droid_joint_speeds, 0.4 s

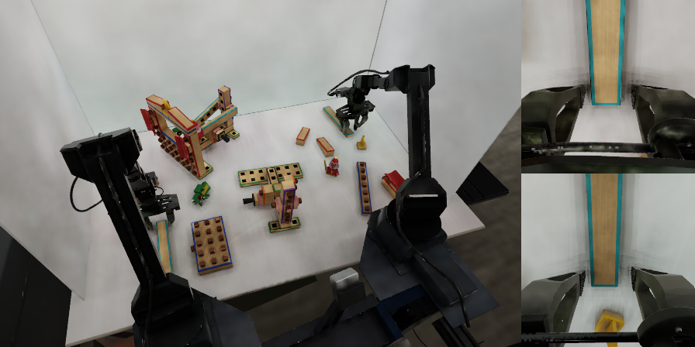R joints -22 50 -19 1 58 -24, 488 -477 24, 0 -1 -100, 1 -100 1, 50. L joints 1 28 32 -2 30 8, 346 297 16, 1 0 -100, 9 100 0, 49. Camera -220 190 828, 60 -24 -76, -38 -92 -1

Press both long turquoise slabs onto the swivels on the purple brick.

[0.00, 0.01, 0.00, 0.00, 0.00, 0.00, 0.26, 0.00, 0.01, 0.00, 0.00, -0.01, 0.00, 0.26]
